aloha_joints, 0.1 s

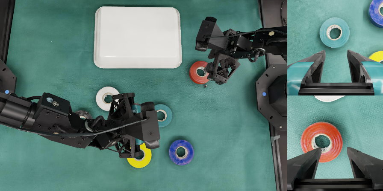R joints -21 -10 57 0 28 -1, 97 -221 49, 10 24 -97, 94 -35 1, 37. L joints -19 16 17 42 32 -56, -88 -20 91, 18 -57 -80, -98 -14 -13, 36. Camera -131 3 678, 19 -3 -98, 1 -100 3
[-0.336, 0.286, 0.304, 0.737, 0.566, -0.984, 0.52, -0.367, -0.183, 0.990, -0.005, 0.486, -0.010, 0.53]

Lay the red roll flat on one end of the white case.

[-0.355, 0.379, 0.129, 0.608, 0.672, -0.839, 0.54, -0.375, -0.184, 0.990, -0.008, 0.487, -0.004, 0.53]
